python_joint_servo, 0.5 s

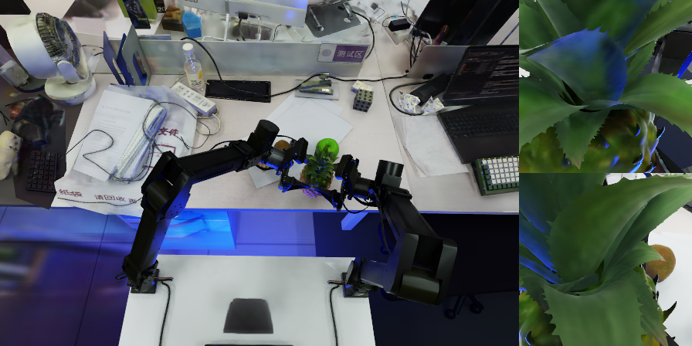R joints -14 74 33 -14 -69 -54, 282 -206 125, 41 85 -32, 90 -44 0, 77. L joints -43 124 89 1 56 31, 295 -170 124, -25 -92 -31, -97 26 2, 76. Camera -111 -12 911, 46 -1 -89, 1 -100 2
right.servo_j([-0.252, 1.290, 0.580, -0.237, -1.197, -0.947])
right.gripper.move(0.077)
left.servo_j([-0.751, 2.171, 1.554, 0.013, 0.978, 0.546])
left.gripper.move(0.076)

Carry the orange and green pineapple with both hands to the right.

right.servo_j([-0.373, 1.440, 0.566, -0.285, -1.251, -1.169])
right.gripper.move(0.036)
left.servo_j([-0.787, 2.327, 1.680, 0.018, 0.974, 0.550])
left.gripper.move(0.035)
